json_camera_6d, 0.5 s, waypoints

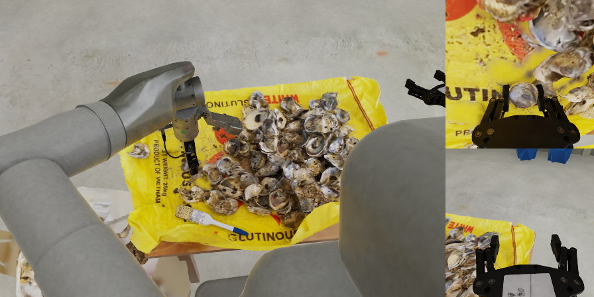R 455 -151 731, -31 -63 71, 94 -29 15, 70. L -82 42 862, 1 58 81, 30 77 -56, 35. Camera 782, 0 -52 -86
{"right": {"position": [0.455, -0.151, 0.731], "rotation": [-0.109, -0.720, -0.685, 0.945, -0.290, 0.154], "gripper": 0.070}, "left": {"position": [-0.082, 0.042, 0.862], "rotation": [0.953, -0.250, 0.172, 0.304, 0.772, -0.559], "gripper": 0.035}}

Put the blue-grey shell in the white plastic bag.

{"right": {"position": [0.455, -0.151, 0.731], "rotation": [-0.109, -0.720, -0.685, 0.945, -0.290, 0.154], "gripper": 0.070}, "left": {"position": [-0.092, 0.026, 0.830], "rotation": [0.953, -0.248, 0.172, 0.301, 0.773, -0.558], "gripper": 0.000}}
